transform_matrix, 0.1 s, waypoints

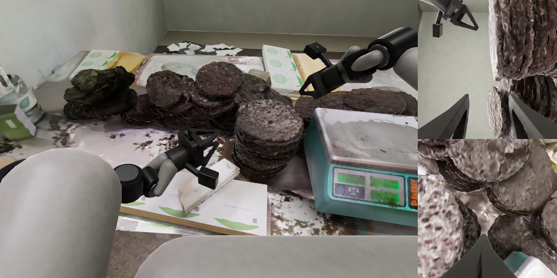R 616 -234 269, 52 36 -77, 57 -82 0, 0. L 438 44 240, 62 -79 -4, -4 2 -100, 40. Base. Camera 62 60 628, 70 0 -72, 0 -100 0
right matrix: 0.632 0.572 0.522 0.616 0.442 -0.820 0.363 -0.234 0.636 0.001 -0.772 0.269; gripper: 0.000
left matrix: -0.787 -0.036 0.616 0.438 -0.617 0.025 -0.787 0.044 0.013 -0.999 -0.041 0.240; gripper: 0.040
base: 0.000 0.000 0.000

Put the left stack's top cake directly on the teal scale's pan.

right matrix: 0.635 0.568 0.523 0.616 0.443 -0.823 0.356 -0.235 0.633 0.005 -0.774 0.268
left matrix: -0.804 -0.011 0.594 0.440 -0.594 0.005 -0.804 0.036 0.006 -1.000 -0.011 0.235; gripper: 0.039
base: 0.000 0.000 -0.001
